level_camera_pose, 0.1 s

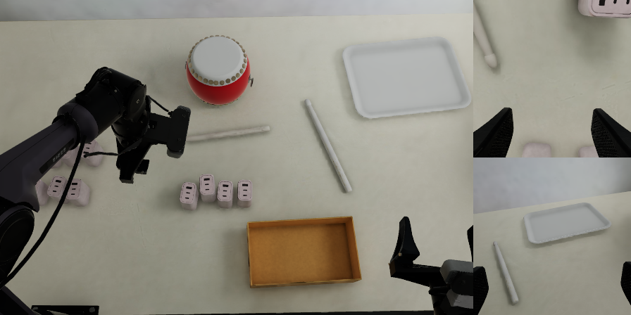R 305 649 143, 9 26 96, 99 6 -11, 100. L -182 749 315, -2 100 -1, -12 -1 -99, 61. Camera 858, -1 93 38, 100 1 0
R576662286509526596599506489100 L455687329498600499488499401061

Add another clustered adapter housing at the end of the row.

L436688334499600500482500402062
